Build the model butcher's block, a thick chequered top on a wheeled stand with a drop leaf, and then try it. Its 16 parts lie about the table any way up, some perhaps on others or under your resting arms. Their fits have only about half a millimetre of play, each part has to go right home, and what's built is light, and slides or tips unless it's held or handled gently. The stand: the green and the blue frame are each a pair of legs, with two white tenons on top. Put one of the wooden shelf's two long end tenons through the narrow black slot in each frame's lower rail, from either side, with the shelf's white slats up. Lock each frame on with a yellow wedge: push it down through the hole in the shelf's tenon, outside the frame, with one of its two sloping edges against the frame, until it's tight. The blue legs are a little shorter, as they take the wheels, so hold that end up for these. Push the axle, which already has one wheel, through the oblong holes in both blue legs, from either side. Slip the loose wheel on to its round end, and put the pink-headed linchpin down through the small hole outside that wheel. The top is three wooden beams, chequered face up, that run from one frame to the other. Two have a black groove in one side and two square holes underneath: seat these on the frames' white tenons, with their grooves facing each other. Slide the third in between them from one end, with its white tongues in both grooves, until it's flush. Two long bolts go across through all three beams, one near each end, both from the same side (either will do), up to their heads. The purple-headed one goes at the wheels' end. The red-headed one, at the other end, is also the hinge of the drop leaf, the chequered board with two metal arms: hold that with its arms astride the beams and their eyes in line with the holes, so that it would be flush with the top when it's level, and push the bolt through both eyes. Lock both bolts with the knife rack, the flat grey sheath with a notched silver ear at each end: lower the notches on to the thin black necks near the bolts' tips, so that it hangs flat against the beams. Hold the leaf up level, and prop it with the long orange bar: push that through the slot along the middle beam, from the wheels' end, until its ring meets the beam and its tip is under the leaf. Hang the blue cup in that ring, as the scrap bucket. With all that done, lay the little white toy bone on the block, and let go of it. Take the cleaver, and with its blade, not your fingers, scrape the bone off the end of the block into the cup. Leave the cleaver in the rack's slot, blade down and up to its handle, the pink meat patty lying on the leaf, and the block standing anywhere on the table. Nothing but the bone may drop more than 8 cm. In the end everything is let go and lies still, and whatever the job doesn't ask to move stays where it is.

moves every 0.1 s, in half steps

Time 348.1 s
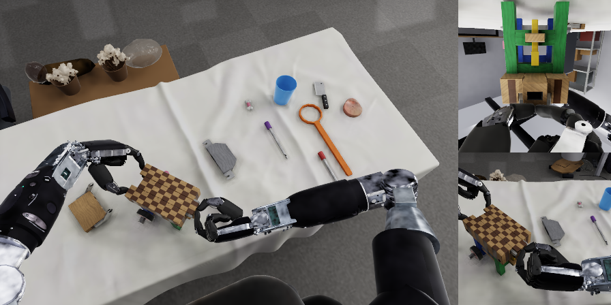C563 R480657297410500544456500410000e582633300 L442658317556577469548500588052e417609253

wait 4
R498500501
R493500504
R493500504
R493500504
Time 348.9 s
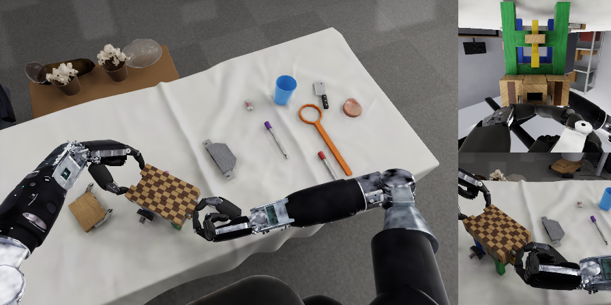C563 R479657298410499544456500410000e581634300 L442658317556577469548500588052e417609253

R493498504
R493498504
R493498504
R491498504
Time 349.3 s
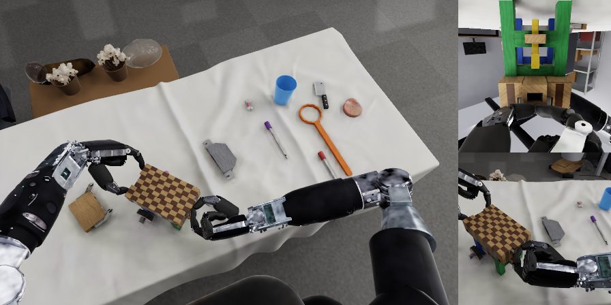C563 R477657299410500544456500410000e579634300 L442658317556577469548500588052e417609253

R493498504
R495498503
R498500501
hold
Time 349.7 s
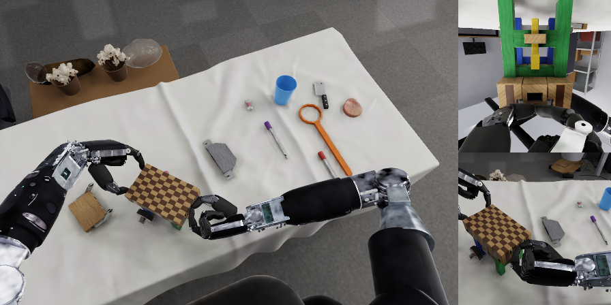C563 R477657299410499544456500410000e580634300 L442658317556577469548500588052e417609253

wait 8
R522494502497502497514
R547490504495504495505
R566504538487510486500
R574520571480516480505
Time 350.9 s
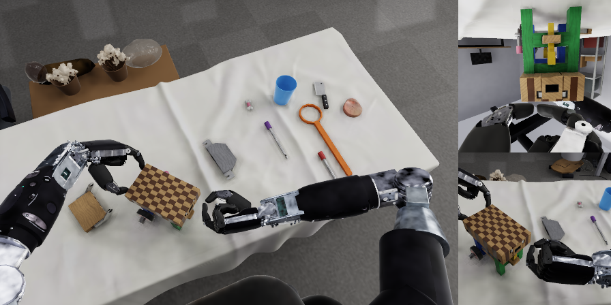C563 R486658304413510548452496413003e587629299 L442658317556577469548500588052e417609253

R578526589478524475507
R580528589474526472506
R578524589473526470506e529448491
R577524591469528467505e518450496
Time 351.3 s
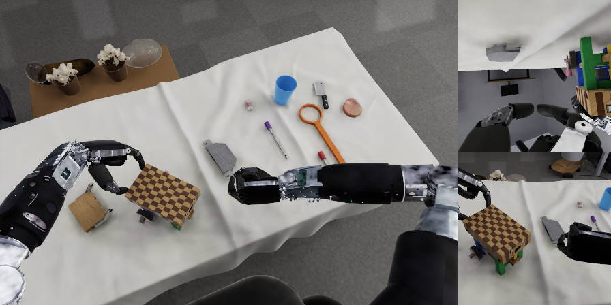C563 R503664323428539557435490425004e595620296 L442658317556577469548500588052e417609253

R577522591469528467507
R578524589471528468507
R575522590471528468508
R573520590471528470507
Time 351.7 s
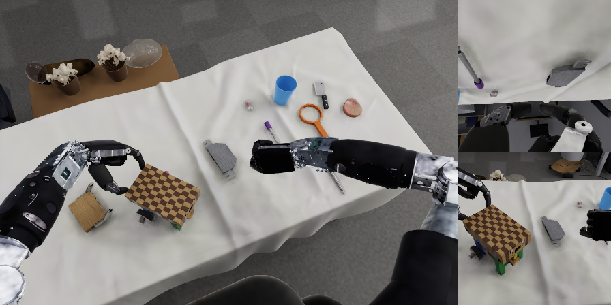C563 R519670341454568556419493442010e595615297 L442658317556577469548500588052e417609253

R570520587474526472508
R569522584478522475506e470492521
R552524568480518480506e465496522
R536524553486514484505
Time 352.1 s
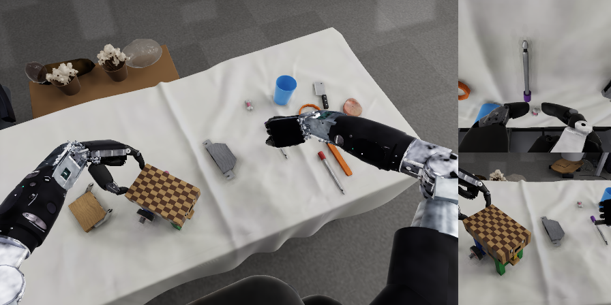C563 R532674357475584549410499456015e590614300 L442658317556577469548500588052e417609253

R513530530492506492500
R500534516
R498522506
R502508501
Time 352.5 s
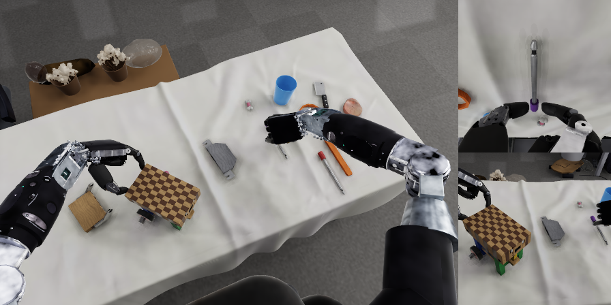C563 R532679360477585547409499458015e586617302 L442658317556577469548500588052e417609253

hold
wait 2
R501514502
R499522504
R498524501
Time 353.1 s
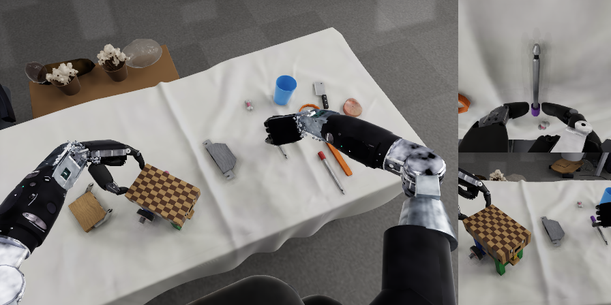C563 R533682361478585548409500458015e585619302 L442658317556577469548500588052e417609253

R498520501
R499512502
R498510501
R499510502
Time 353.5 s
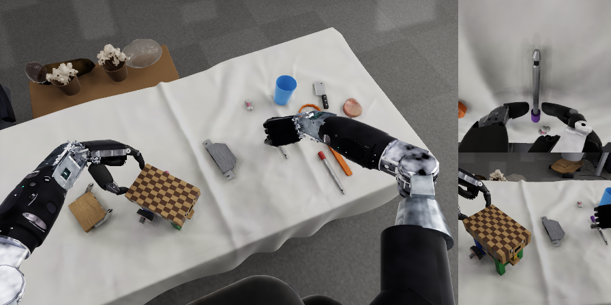C563 R532684361478585548409500458015e583620303 L442658317556577469548500588052e417609253

R498512501
R499510502
R500508500502500501496
R499506502
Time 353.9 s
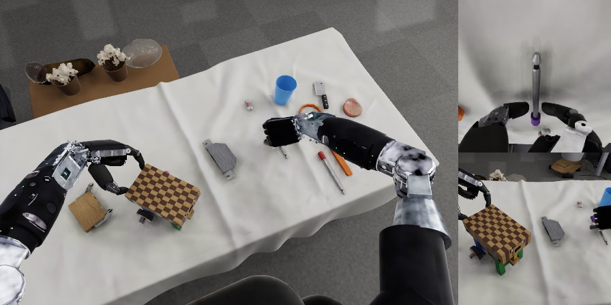C563 R532686362477585548409499458015e582621303 L442658317556577469548500588053e417609253

R499508502501500498493
R499508502499500498494
R502506499499500498490
R501502498500500500492
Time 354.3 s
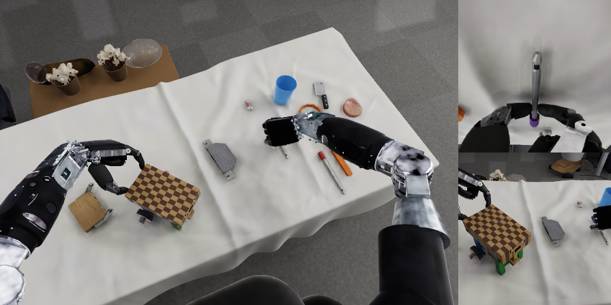C563 R532686362478585548409500458006e582621303 L442658317556577469548500588053e417609253

R499502496
hold
hold
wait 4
R501486498
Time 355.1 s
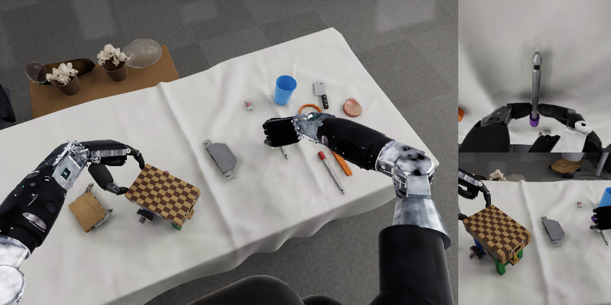C563 R532686362478585548409500458006e583621303 L442658317556577469548500588053e417609253

R501472496
R503450495
R504436493
R502458499
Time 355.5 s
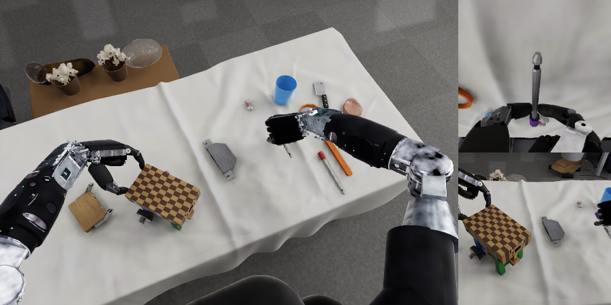C563 R533678360478585547409500458006e586617302 L442658317556577469548500588053e417609253

R499484504
R498494501
R498494501
R499494504
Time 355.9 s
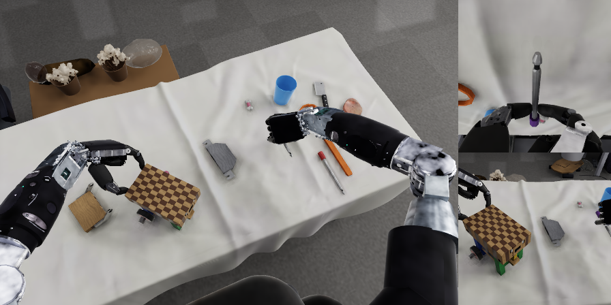C563 R533677360478585548409500458006e587616302 L442658317556577469548500588053e417609253

R499496504
R499496504
hold
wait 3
R475488485511490505499 L489482510
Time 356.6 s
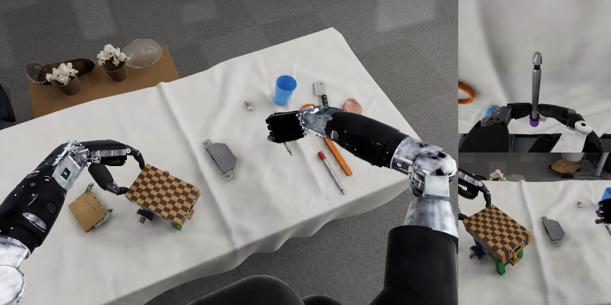C563 R532676360476584549410500457006e587616301 L441658317556577469549501587053e417609253

R451478473522478512499 L478464521504498501500
R445476467531468516499 L526452526520488503496
R445476467535464517499 L579450521531480506500
R448480463536462520499 L598446514539476510490
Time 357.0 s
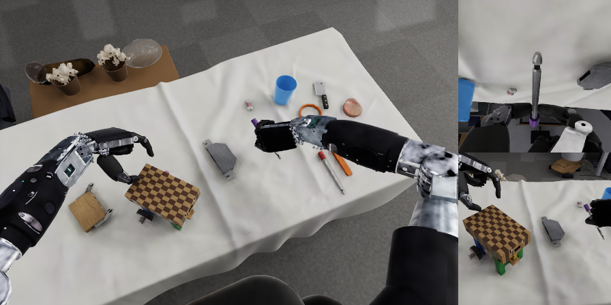C563 R520670354453565559422502437006e589614300 L451649322556582489538487591051e417602252

R448480463539458523499 L595444515543472509491
R448482463544456522499 L592446512545474510489
R445480465546454522499 L590448511545474510493e504474493
R446482463543452524499e483498510 L574460509539478508493e506490502
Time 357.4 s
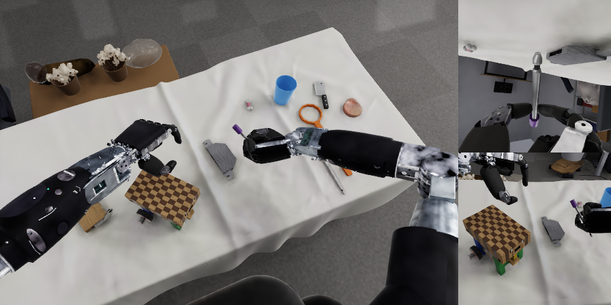C563 R508665347424533556446515417006e589615301 L470638325548583528521459589036e417593249

R446482463543454524499e478500513 L560472508534480505495
R445478467544456522499 L540498506519490505500
R443480466541456523499 L523518506
R442480468538460520499 L505516505
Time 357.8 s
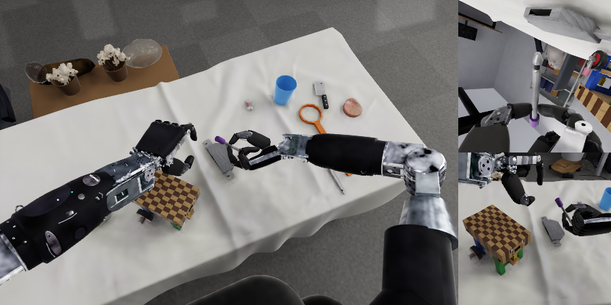C563 R496660340405503533471537412006e583616303 L478638326544580540517449584032e420593251

R442480468537464518499 L497508503
R442476468531470516499 L495502503
R442478468525474515499 L495502503
R466488481514484508499 L497502503
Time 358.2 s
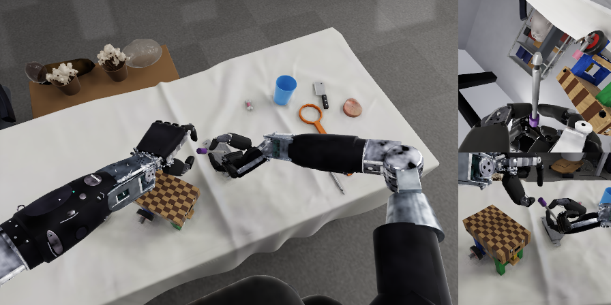C563 R485655333401487511484553416006e577619306 L478638327544580540517449584032e420593251

R489496495 L498502501
L498500501
hold
hold
L502506501
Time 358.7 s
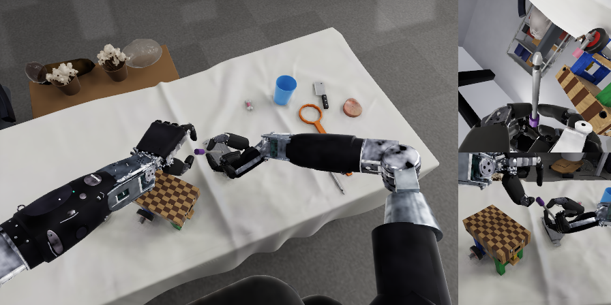C563 R485655333401487510485553417006e576619306 L477638327543580541516449584032e420593252

L504512501500498500500
L506516502
L508514502
L505512503
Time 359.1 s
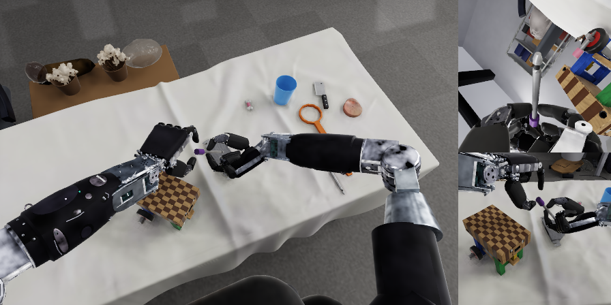C563 R485655333401487510485553417006e576619306 L478641327543580541516449584032e421595253

L503506503
L502506501
L504508501
L504510501502498501500
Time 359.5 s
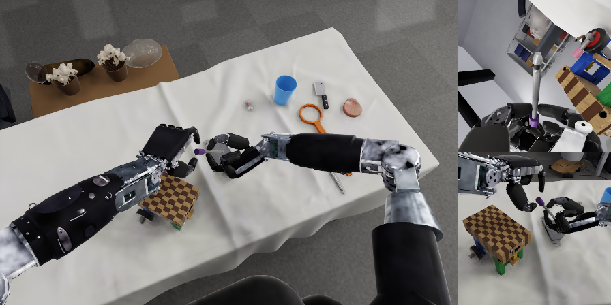C563 R485655333401487510485553417006e576619306 L479643328543580542515448584032e421596253

L503508503
L504508501
L504508501
L503508503
